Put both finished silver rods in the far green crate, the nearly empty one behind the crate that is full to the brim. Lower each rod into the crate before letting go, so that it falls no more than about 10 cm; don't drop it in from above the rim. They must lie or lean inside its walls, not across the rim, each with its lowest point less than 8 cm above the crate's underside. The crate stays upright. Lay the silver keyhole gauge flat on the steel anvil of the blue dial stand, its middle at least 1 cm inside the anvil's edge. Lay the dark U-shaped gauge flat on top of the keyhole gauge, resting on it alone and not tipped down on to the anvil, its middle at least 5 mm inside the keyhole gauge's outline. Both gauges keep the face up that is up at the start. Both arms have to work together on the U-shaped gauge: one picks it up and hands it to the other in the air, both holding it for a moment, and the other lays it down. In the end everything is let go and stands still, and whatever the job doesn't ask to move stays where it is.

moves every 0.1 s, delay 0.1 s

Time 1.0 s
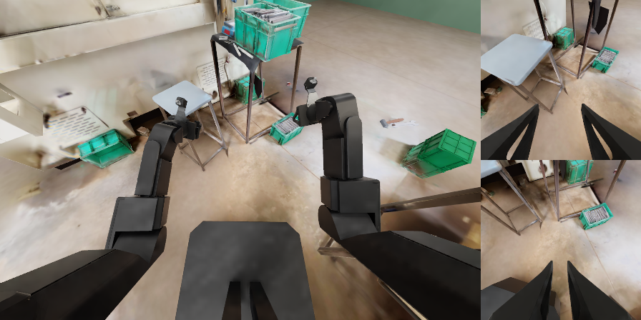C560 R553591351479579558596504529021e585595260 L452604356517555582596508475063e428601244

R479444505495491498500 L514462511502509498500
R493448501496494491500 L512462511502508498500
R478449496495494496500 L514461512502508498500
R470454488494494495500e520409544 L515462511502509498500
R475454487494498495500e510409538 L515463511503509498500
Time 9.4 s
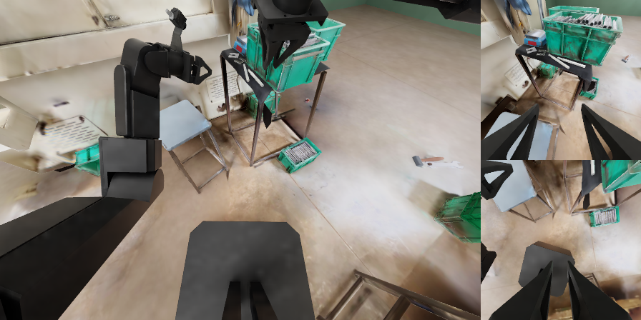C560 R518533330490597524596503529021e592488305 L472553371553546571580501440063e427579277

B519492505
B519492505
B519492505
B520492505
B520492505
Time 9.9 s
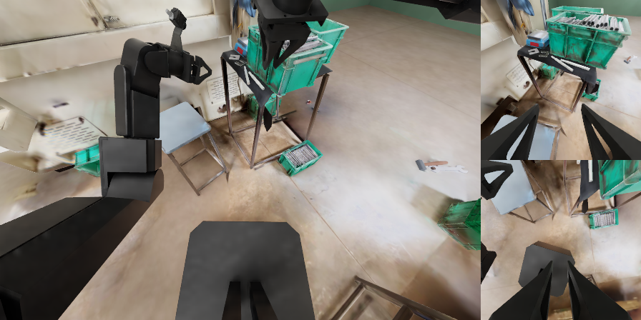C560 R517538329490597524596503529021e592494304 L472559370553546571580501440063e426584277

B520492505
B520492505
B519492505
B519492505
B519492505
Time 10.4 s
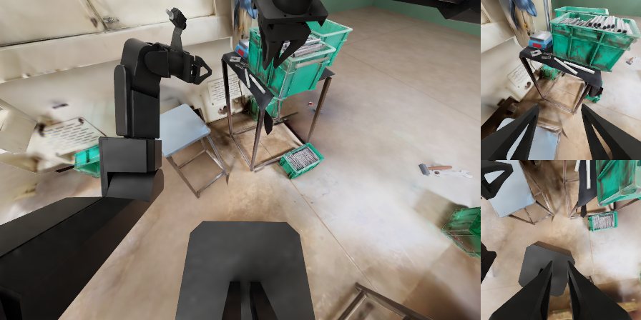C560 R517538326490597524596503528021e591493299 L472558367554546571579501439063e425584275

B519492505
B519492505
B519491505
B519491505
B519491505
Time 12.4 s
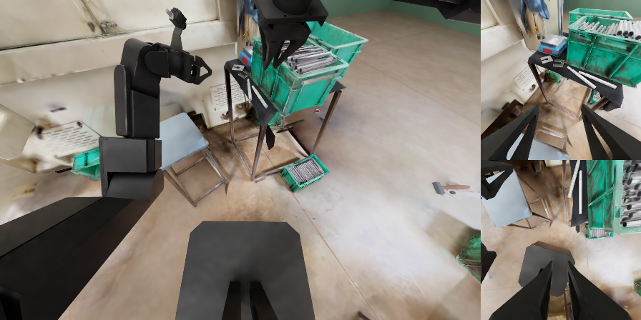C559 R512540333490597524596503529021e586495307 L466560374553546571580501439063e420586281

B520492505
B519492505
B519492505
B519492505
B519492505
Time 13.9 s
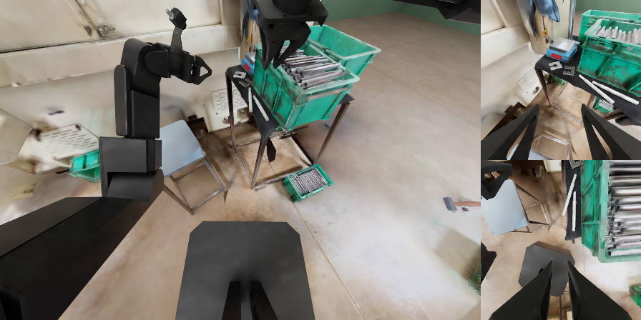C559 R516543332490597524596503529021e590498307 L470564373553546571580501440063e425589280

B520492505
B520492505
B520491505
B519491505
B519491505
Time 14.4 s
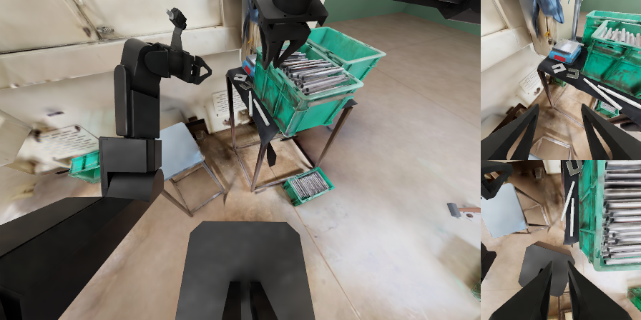C560 R514536329490597524596503529021e589491304 L469556371553546571580501440063e423582277

B519492505
B519492505
B519492505
B519492505
B519492505
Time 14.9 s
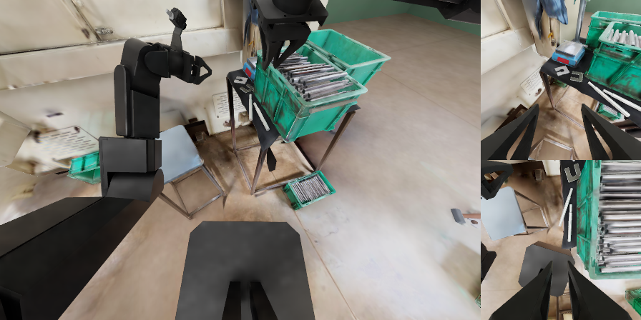C559 R516537332490597524596503529021e590492306 L470557374553546571580501439063e424583281

B519492505
B519492505
B519491505
B519491505
B519491505
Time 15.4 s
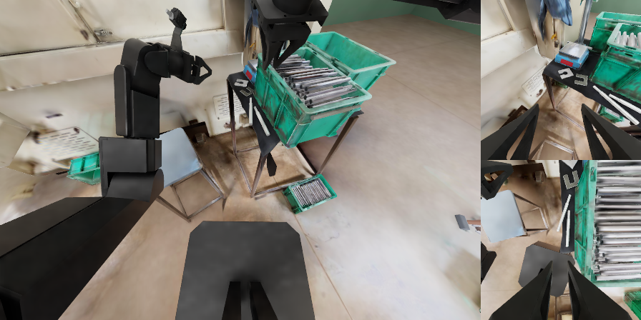C559 R511538332490597524596503529021e585494306 L466559373553546571580501439063e420584281

B519492505
B519492505
B519492505
B519492505
B520492505
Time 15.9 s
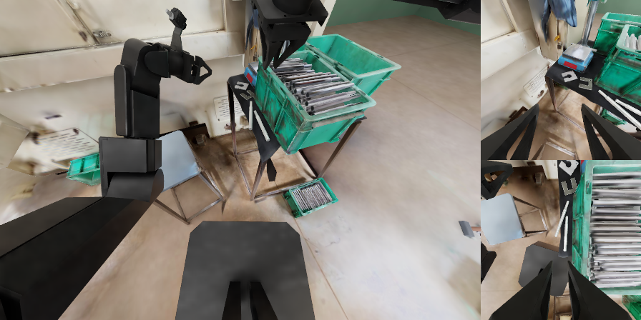C560 R515537329490597524596503529021e589492303 L469557370553546571580501439063e423583278

B520492505
B520491505
B519491505
B519491505
B519492505
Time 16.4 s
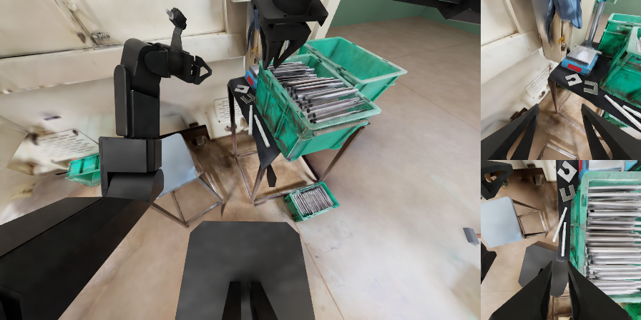C560 R516536327490597524596503528021e590491301 L471556369554546570579501439063e424582276

B519492505
B519492505
B519492505
B519492504
B519491505
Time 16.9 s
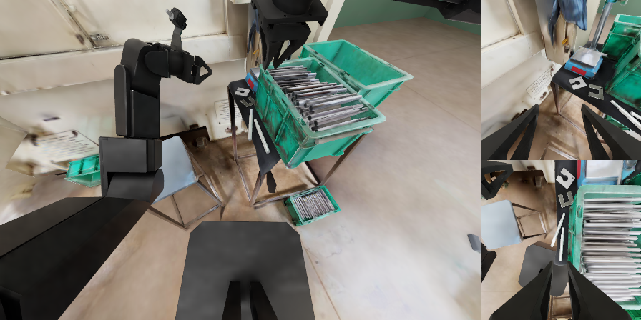C559 R515536331490597524596503529021e590492305 L470557372553546571580501440063e424582279

B514493503
B510495502
B505497501
hold
hold
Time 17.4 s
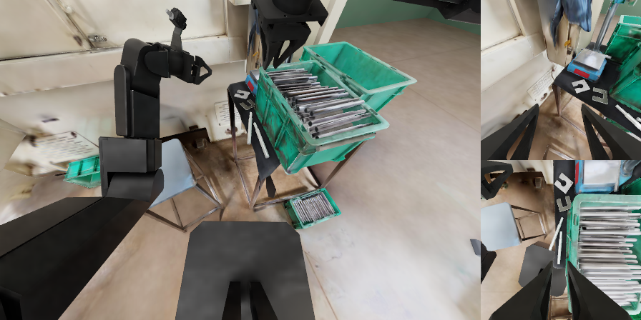C560 R511536331490597524596503529021e585492305 L465557372553546571580501440063e420582279

hold
R497511498495501495500
R494522496491503490500
R491526498490504487500
R486521498491503487500
R489519500491504487500
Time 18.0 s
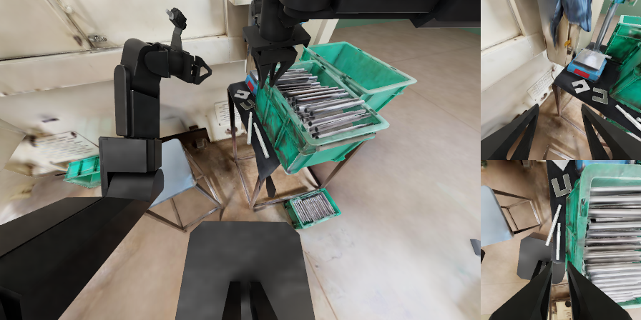C560 R510547328503599510597495526021e577490307 L465557372553546571580501440063e420582279

R490520500491504486500
R490520501492504486500
R490520501492504487500
R492521501492504488500
R494522501493504488500e458496499
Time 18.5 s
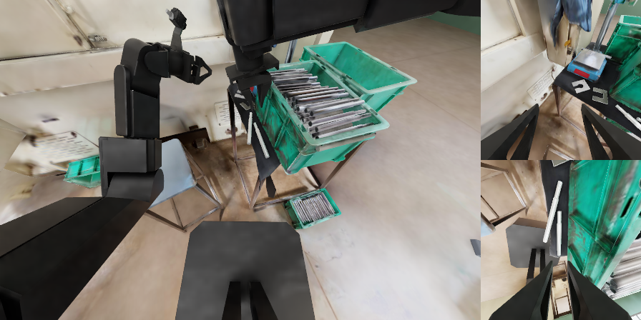C560 R506560325525596489595478523021e558487310 L465557372553546571580501440063e420582279

R498524501496503491500
R502523502500501495500
R503520499499501498500
R505521496e493506501
R505516498e494501500
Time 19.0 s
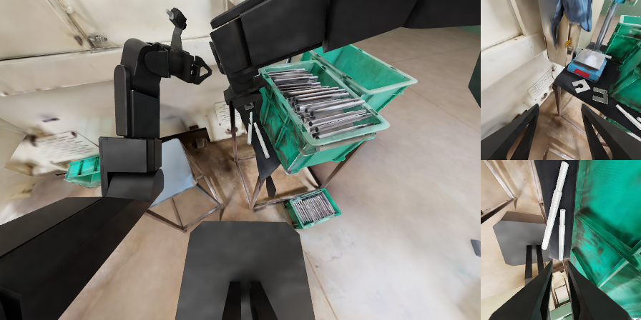C560 R506571324533592480593471521021e548490311 L465557372553546571580501440063e420582279

R506509501
R502507500
R502508499
R502510497
R503510497
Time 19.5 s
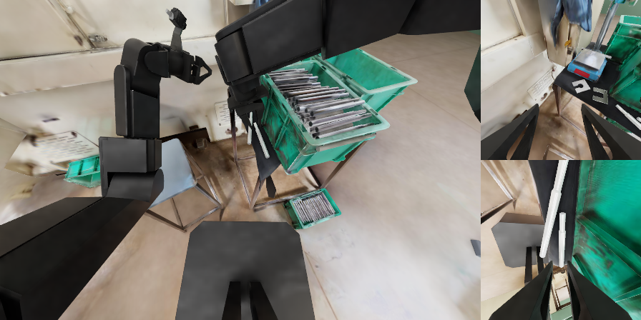C560 R508575324533592481593470520021e548491311 L465557372553546571580501440063e420582279

R504508497
R504507498
R503505498
R502503499
R502502499
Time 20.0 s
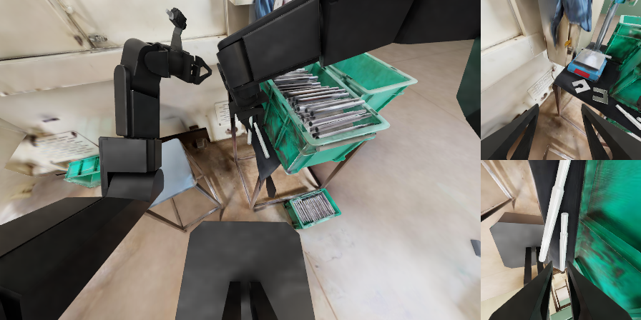C560 R508578323534592481593470521021e548494312 L465557372553546571580501440063e420582279

R502502499
R502502500
R502502500
R502501499
hold
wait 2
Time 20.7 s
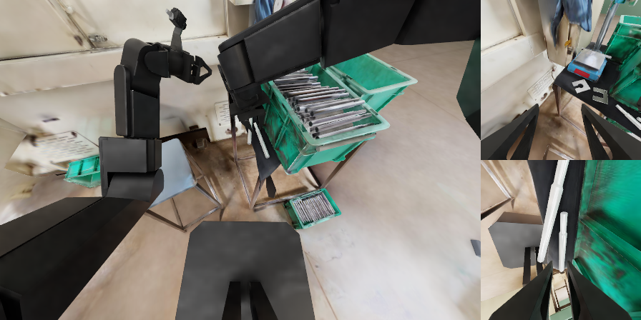C560 R509579323534592481593470521021e549494312 L465557372553546571580501440063e420582279

hold
R503506499
R506511498
R507513496
R505509496500500499500
R503506498
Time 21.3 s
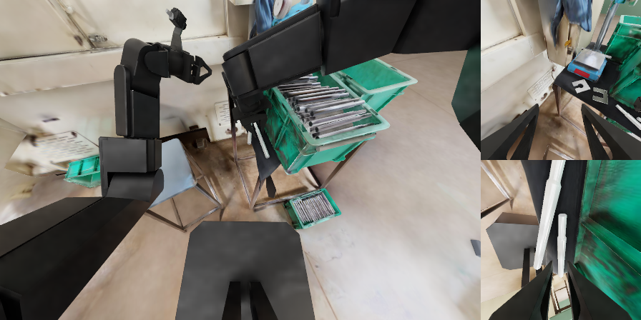C560 R511582322534592481593470521021e550497313 L465557372553546571580501440063e420582279

R502505498
R503507497
R504507498
R504507498
R502505498
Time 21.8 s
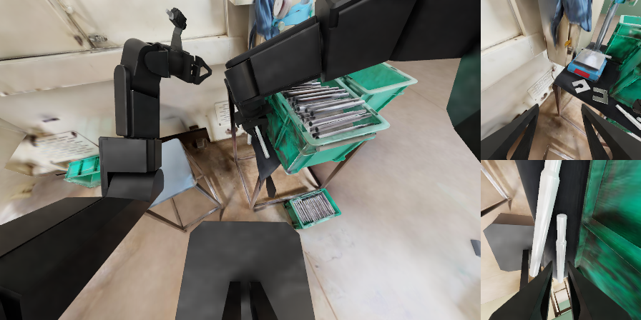C560 R512585321535592482593469521021e551499313 L465557372553546571580501440063e420582279

R501502498
hold
hold
hold
R500501499499500500479
R500500499499500500479
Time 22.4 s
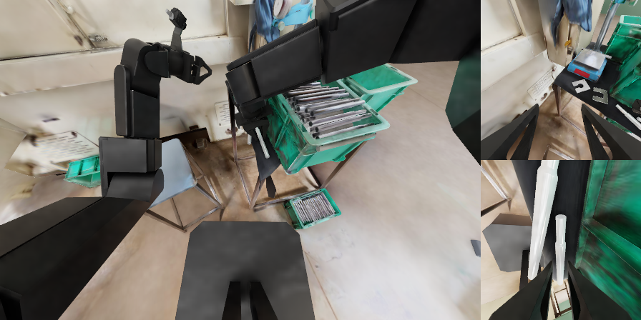C560 R513586321535592482593469521016e551500313 L465557372553546571580501440063e420582279

R500500500500500500490
R500500500500500500490
R495486502500500500490
R490473505
R487461509
R486453514504499502490
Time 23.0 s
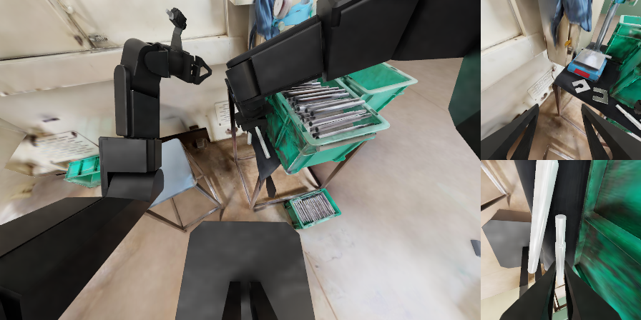C560 R512583320535591478593469522011e551497313 L465557372553546571580501440063e420582279

R486458513504499502490 Le493497499
R489459508503499503490 L509503501498497501500e501498502
R490456506503498504490 L518507501495495503500
R491454506504498505490 L524506501496495503500
R495454507504498505490 L533502500497496502500
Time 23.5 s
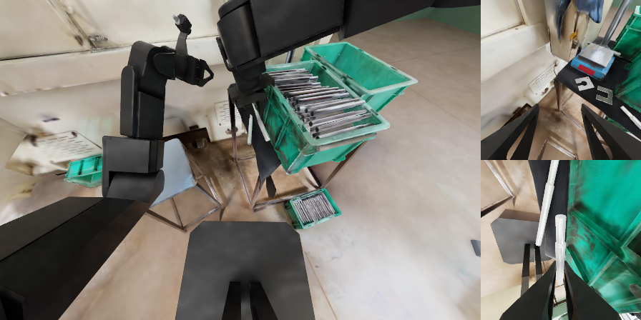C560 R509566323533593481593472523011e551484309 L467561373547552571584499445063e421582280

R501455508503498506490 L531503501496495502500
R502459509504499506490 L529500501497496501500e516497511
R506461514504498506490 L529499502497496502500e515494513
R509463517503497506490 L528501503496494504500
R511466519504499505490 L528500503497495502500
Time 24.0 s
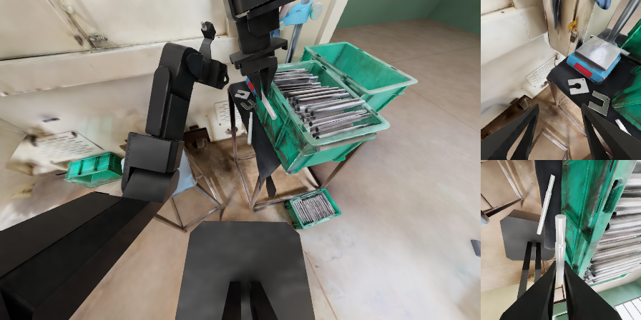C560 R510551326526595484594479528011e558474304 L478565374536561571590499455063e430583284

R516469523505500506490e519479485 L531502503497497501500
R521473525505499506490e523483486 L524507505496495502500
R525475524505502504490 L522507505496496502500e513492511
R527481523504502504490 L521509505497498501500e508492510
R529485522503500504490 L517510508498498502500
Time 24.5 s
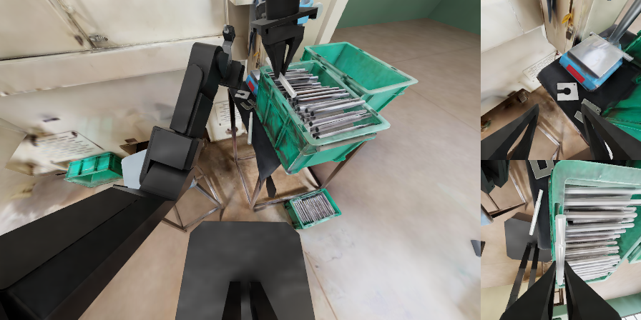C560 R520542335519597487594486532011e569469299 L490569375528567569593499463063e440582288

R531484522504501504490 L513512508497497501500
R533485523504501504490 L514515509
R532486521504500504490 L510516511
R532486521504502503490 L505518511e498495505
R533488520503502502490e518495489 L503511506e495494505
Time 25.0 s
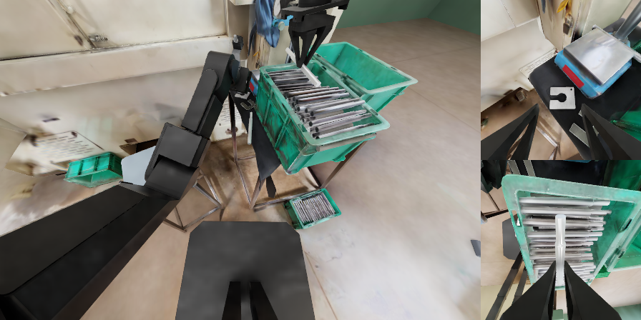C560 R534540342513599489593491535011e582470296 L495576379526569568594499465063e443580289

R534489520503501502490e516496490 L502503503
R534487520504502502490 L497496504
R535485521504503503490 L497496503
R535486521504502502490 L498497502
R534488520503502502490 L498498502
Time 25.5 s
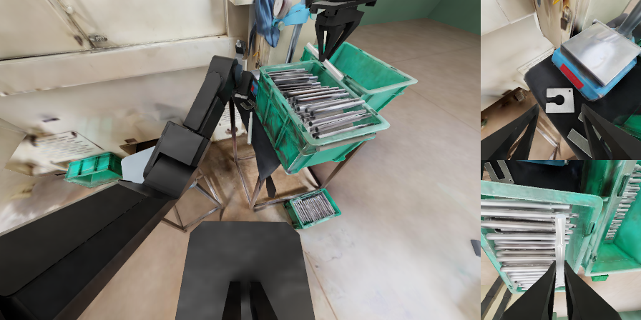C560 R550540349510599490593494536011e591472293 L496578380526569567594500465063e442579290

R535490519503502502490 L499498501e493494504
R536491520503502502490 Le493494504
R535493518502503502490 L498499501
R536498519502503502490
R537501519
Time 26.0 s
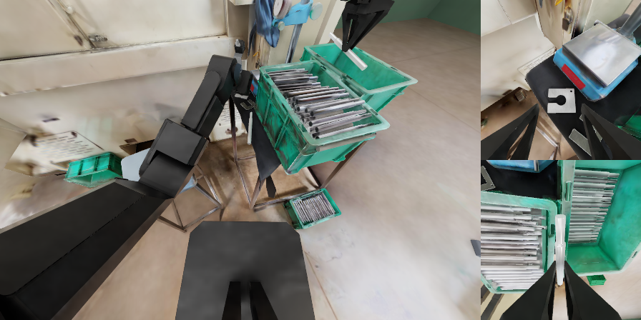C560 R565538357507599493593496538012e597474291 L496578380525569567594500465063e441578291

R534501517501502502490
R533506517502502502490
R532510518502502502490
R530512516502502502490
R526519514502503502490 Le495495503
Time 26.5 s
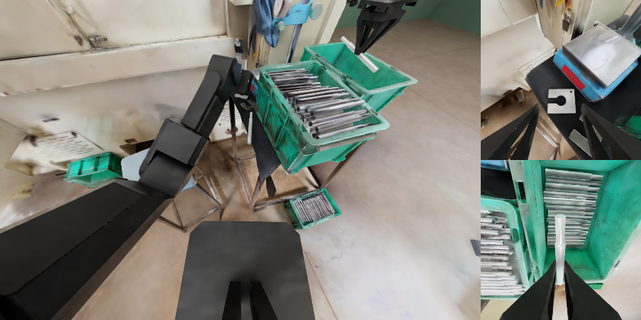C560 R579543363505600493592499540012e600480292 L496578380525569568594500465063e440578291

R522523512502502502490 Le495495503
R517521510 L498499500
R512525506 L498500500
R507525506
R505526503
